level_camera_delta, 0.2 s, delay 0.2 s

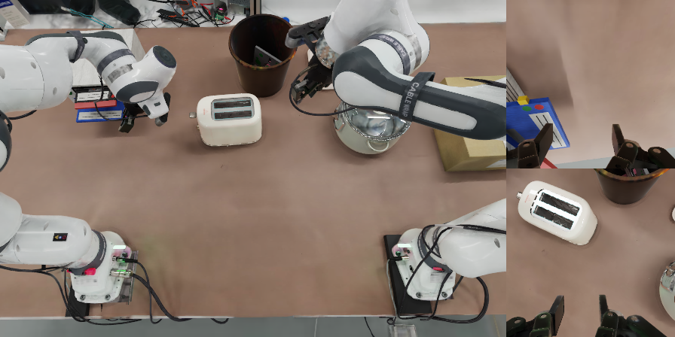R 133 679 457, -20 98 6, 84 14 52, 41. L -446 898 507, -60 79 -10, 1 -11 -99, 64. Camera 1061, -1 94 35, 100 1 0

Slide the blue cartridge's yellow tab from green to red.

R500500500500500500499 L516524555515535517499
